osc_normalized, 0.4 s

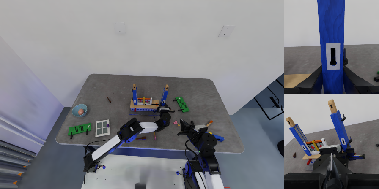R 227 -225 260, 90 41 -18, 32 -87 -39, 0. L 459 -152 110, 100 3 0, 3 -100 -2, 26. Camera -105 -5 890, 64 3 -77, 5 -100 1

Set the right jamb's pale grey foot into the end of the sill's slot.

[0.000, 0.000, 0.000, 0.000, 0.000, 0.000, 1.00, -0.007, 0.008, -0.011, 0.000, 0.002, -0.018, 1.00]
